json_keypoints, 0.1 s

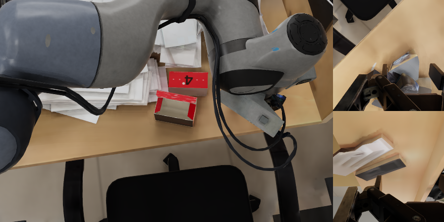R 353 -506 403, 51 -1 -86, -1 100 -2, 87. L 285 -196 39, 8 11 -99, 65 75 14, 66. Camera 6 -11 861, 32 0 -95, -13 -99 -5
{"right": {"points": [292.4, -505.6, 506.4, 354.0, -560.1, 403.9, 352.6, -452.8, 402.2]}, "left": {"points": [275.0, -209.7, 157.6, 313.2, -164.1, 44.8, 256.8, -228.5, 32.8]}}

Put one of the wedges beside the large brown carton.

{"right": {"points": [292.4, -505.6, 506.4, 354.0, -560.4, 403.9, 352.6, -452.5, 402.2]}, "left": {"points": [272.5, -207.6, 146.6, 312.7, -164.2, 33.6, 256.3, -228.0, 21.8]}}
